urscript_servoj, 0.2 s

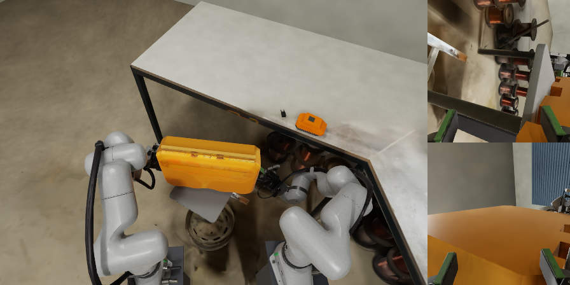R joints 125 -94 -155 -96 61 82 -83, 467 -219 848, 34 75 57, 22 53 -82, 90. L joints 12 62 1 -97 -72 113 70, 568 232 772, 6 -87 -48, 1 -48 88, 91. Camera -178 22 2120, 55 -2 -83, -5 -100 -2
servoj([2.1783, -1.6376, -2.7022, -1.6819, 1.0674, 1.4274, -1.4502]) # right
rq_move(1) # right
servoj([0.2027, 1.0779, 0.0171, -1.6927, -1.2496, 1.9732, 1.2236]) # left
rq_move(0) # left

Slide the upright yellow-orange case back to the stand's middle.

servoj([2.1788, -1.6142, -2.7103, -1.7319, 1.0494, 1.4314, -1.4677]) # right
rq_move(0) # right
servoj([0.2080, 1.0727, 0.0204, -1.7451, -1.2334, 1.9590, 1.2656]) # left
